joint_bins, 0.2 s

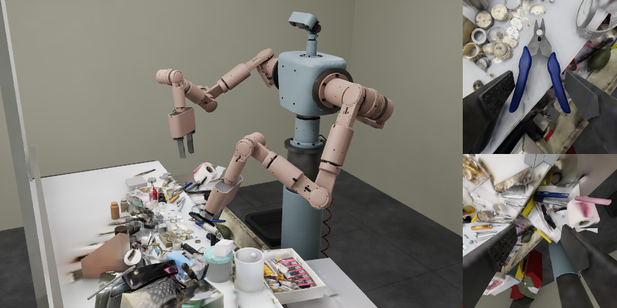R joints -33 88 68 -73 31 128 75, 467 -193 212, -8 7 -99, -71 -70 1, 62. L joints -115 -78 131 -109 -28 94 -3, 501 240 105, 28 -30 -91, -73 -68 0, 69. Camera 943 1678 908, -32 -88 -34, -94 34 0

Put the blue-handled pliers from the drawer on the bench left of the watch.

128 128 127 128 129 128 129 187 131 128 128 130 130 125 129 87
